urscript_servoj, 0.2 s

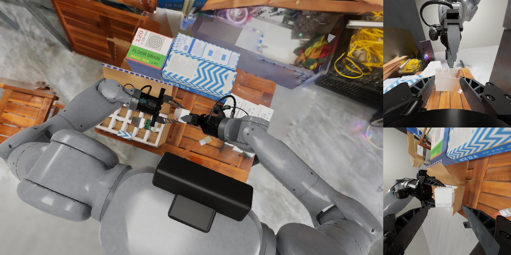R joints -64 -49 19 -108 114 30 -22, 248 95 210, -1 79 -62, 16 -61 -78, 68. L joints 103 -42 -70 -83 -25 -34 -62, 261 135 192, 15 -95 -27, -98 -11 -14, 48. Camera 71 18 1021, 19 7 -98, 38 -92 1
servoj([-1.1098, -0.8509, 0.3300, -1.8878, 1.9882, 0.5152, -0.3802]) # right
rq_move(46) # right
servoj([1.7942, -0.7404, -1.2168, -1.4560, -0.4284, -0.5889, -1.0791]) # left
rq_move(107) # left

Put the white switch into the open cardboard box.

servoj([-1.1054, -0.8065, 0.3440, -1.9209, 2.0035, 0.5213, -0.3865]) # right
servoj([1.8122, -0.7041, -1.2370, -1.4764, -0.4604, -0.5866, -1.0928]) # left
rq_move(240) # left
